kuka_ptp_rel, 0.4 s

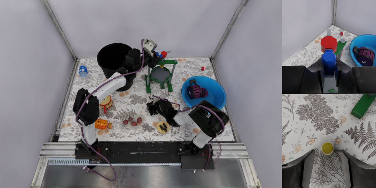R joints 44 94 24 44 3 2, 282 -47 43, 69 57 -45, 64 -77 0, 53. L joints -38 109 93 14 15 -1, 446 -87 329, 62 -79 -2, -79 -62 3, 16. Camera -177 8 961, 51 1 -86, 1 -100 -1

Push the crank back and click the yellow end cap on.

R: PTP_REL {A1 0.26, A2 3.17, A3 1.06, A4 2.13, A5 0.14, A6 0.06}
R: GRIP(52.8)
L: GRIP(0.0)
